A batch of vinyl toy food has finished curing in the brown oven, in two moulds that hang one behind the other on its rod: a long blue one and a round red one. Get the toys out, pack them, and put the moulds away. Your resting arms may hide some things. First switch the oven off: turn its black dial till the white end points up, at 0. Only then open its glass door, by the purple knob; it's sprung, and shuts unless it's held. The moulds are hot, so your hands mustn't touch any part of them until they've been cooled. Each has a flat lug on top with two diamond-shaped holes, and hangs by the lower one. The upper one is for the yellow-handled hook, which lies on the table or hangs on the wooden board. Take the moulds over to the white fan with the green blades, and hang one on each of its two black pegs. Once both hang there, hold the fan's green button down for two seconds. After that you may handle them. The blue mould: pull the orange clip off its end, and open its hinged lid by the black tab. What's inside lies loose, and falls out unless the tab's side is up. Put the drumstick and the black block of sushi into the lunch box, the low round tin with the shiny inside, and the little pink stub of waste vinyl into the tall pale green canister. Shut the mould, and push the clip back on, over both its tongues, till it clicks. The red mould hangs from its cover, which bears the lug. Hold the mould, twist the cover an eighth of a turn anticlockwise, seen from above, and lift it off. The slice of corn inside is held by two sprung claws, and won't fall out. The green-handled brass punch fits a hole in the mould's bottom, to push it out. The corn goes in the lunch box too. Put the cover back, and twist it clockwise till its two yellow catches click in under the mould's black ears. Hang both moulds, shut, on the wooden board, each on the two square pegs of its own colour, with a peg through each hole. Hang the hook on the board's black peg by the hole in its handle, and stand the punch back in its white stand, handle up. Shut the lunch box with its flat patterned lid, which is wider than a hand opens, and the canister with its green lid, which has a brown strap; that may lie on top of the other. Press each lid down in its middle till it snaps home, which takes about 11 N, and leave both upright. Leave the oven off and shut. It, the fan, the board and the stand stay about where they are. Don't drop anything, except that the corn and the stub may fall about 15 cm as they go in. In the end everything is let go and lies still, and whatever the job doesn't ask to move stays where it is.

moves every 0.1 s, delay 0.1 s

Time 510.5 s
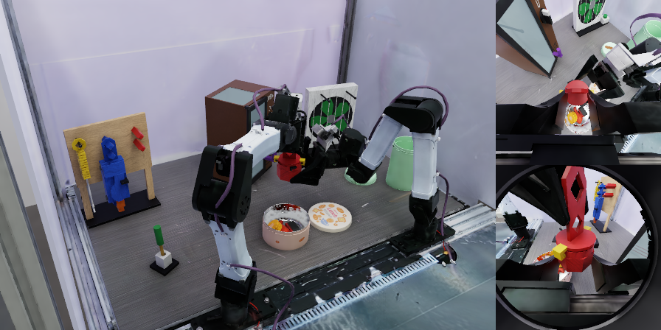C532 R533676519406488468468496595066 L535654521524543587597498474038

L498509496497513502490
L499506496498508502490
L501504496498504502490
L501504497498502502490
L501504497498502501490
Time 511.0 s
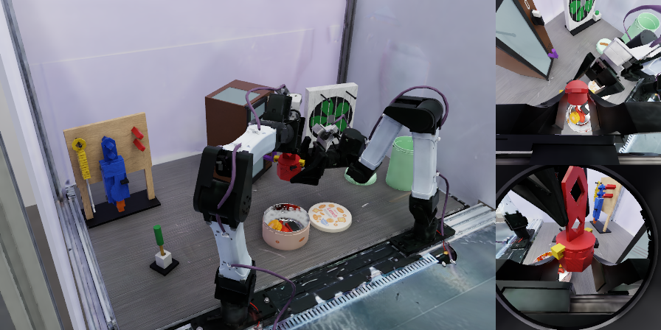C532 R533676519406488468468495595066 L535655521533544583593498464038

L499504498
L499504497
L499505497498502501490
L500504497
L500504497498502501490
L501504497498502501490
L501504497
L501504497
L500504497
L500504498
